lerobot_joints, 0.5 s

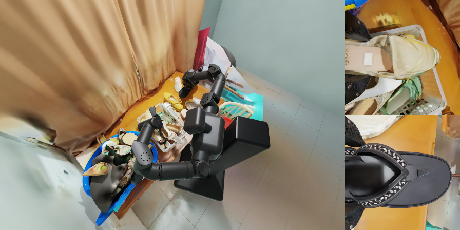R joints -52 -102 81 -96 -171 -19 -61, 239 -720 110, -10 -37 -92, -96 26 0, 94. L joints 62 159 70 -112 142 37 44, 407 -70 244, 35 -30 -89, -76 -65 -8, 64. Camera 95 383 1259, 16 -50 -85, -95 -30 0
{"right_j1.pos": -51.7, "right_j2.pos": -101.6, "right_j3.pos": 81.0, "right_j4.pos": -96.1, "right_j5.pos": -171.3, "right_j6.pos": -19.5, "right_j7.pos": -60.8, "right_grip.pos": 87, "left_j1.pos": 61.8, "left_j2.pos": 159.0, "left_j3.pos": 69.9, "left_j4.pos": -111.5, "left_j5.pos": 142.5, "left_j6.pos": 37.1, "left_j7.pos": 43.7, "left_grip.pos": 59}

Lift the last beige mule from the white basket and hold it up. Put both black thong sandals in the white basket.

{"right_j1.pos": -52.5, "right_j2.pos": -105.2, "right_j3.pos": 78.1, "right_j4.pos": -105.4, "right_j5.pos": -166.8, "right_j6.pos": -18.1, "right_j7.pos": -63.8, "right_grip.pos": 49, "left_j1.pos": 59.9, "left_j2.pos": 154.8, "left_j3.pos": 70.8, "left_j4.pos": -114.1, "left_j5.pos": 143.8, "left_j6.pos": 37.1, "left_j7.pos": 44.1, "left_grip.pos": 23}
